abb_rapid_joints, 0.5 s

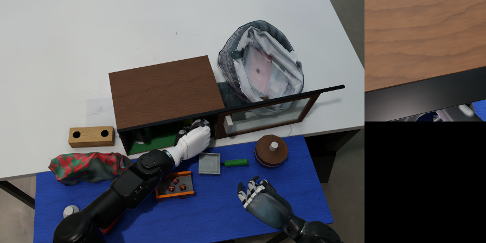R joints -5 -42 26 -26 -101 -9 -7, 381 -164 86, 50 32 -81, 13 89 43, 34, tips -75 86 152, -81 140 161, -83 101 130, -110 121 131, -97 103 84. L joints -57 14 -62 33 114 -4 13, 586 -50 68, 66 -5 -75, -10 -100 -2, 16, tips 65 101 153, 69 141 158, 74 111 130, 101 133 132, 88 112 84. Camera 140 38 957, 46 -5 -89, -11 -99 0
T_ROB_R: MoveAbsJ [-5.2,-41.6,26.1,-25.7,-101.3,-9.1,-6.7], vmax, fine, tool0;
T_ROB_R: g_MoveTo 34.4;
T_ROB_R: Set_thumb [-74.5,86.1,151.9];
T_ROB_R: Set_index [-80.9,139.7,161.4];
T_ROB_R: Set_middle [-82.8,101.3,129.7];
T_ROB_R: Set_ring [-110.3,120.9,130.8];
T_ROB_R: Set_little [-96.5,103.3,84.4];
T_ROB_L: MoveAbsJ [-57.5,13.9,-61.6,33.4,114.2,-3.8,13.0], vmax, fine, tool0;
T_ROB_L: g_MoveTo 15.6;
T_ROB_L: Set_thumb [64.9,100.8,153.3];
T_ROB_L: Set_index [68.5,140.6,158.2];
T_ROB_L: Set_middle [73.8,110.8,130.0];
T_ROB_L: Set_ring [101.3,133.0,132.4];
T_ROB_L: Set_little [88.5,111.9,83.8];

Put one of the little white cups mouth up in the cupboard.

T_ROB_R: MoveAbsJ [-6.9,-47.1,30.5,-27.4,-99.9,-8.4,-2.1], vmax, fine, tool0;
T_ROB_R: g_MoveTo 40.1;
T_ROB_R: Set_thumb [-74.5,86.9,151.7];
T_ROB_R: Set_index [-80.9,139.6,161.4];
T_ROB_L: MoveAbsJ [-57.6,13.9,-61.8,33.6,114.5,-3.6,13.7], vmax, fine, tool0;
T_ROB_L: g_MoveTo 36.3;
T_ROB_L: Set_thumb [65.3,96.4,154.6];
T_ROB_L: Set_index [69.4,147.0,159.9];
T_ROB_L: Set_middle [73.7,110.7,129.9];
